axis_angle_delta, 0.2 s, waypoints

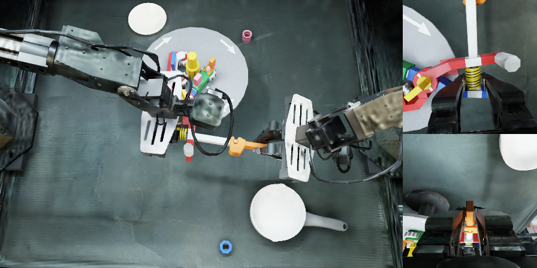R -65 -128 126, 7 49 -87, -99 14 0, 10. L -39 32 128, -4 -25 -97, -99 16 0, 22. Camera -263 -23 776, 33 1 -95, 2 -100 0

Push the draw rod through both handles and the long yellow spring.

right position: 0.2 0.9 0.0; rotation: 0.96 0.22 -0.16 0.1; gripper: 0.0
left rotation: -0.59 0.81 0.00 0.1; gripper: 0.0
